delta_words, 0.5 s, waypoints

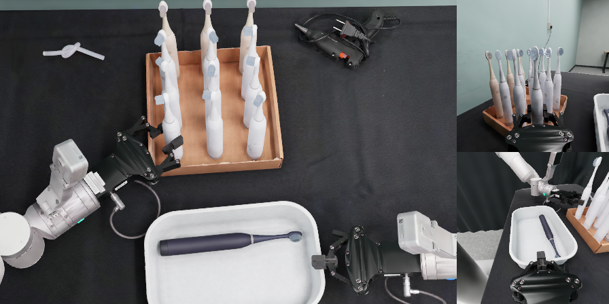R 125 902 199, -96 29 2, 3 1 100, 0. L -88 887 380, 79 1 61, 61 1 -79, 24. Camera 978, 0 93 37, 100 0 0

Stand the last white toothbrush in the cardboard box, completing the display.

R right 0 tipaway 0 L down 10 tipaway 0 close 13
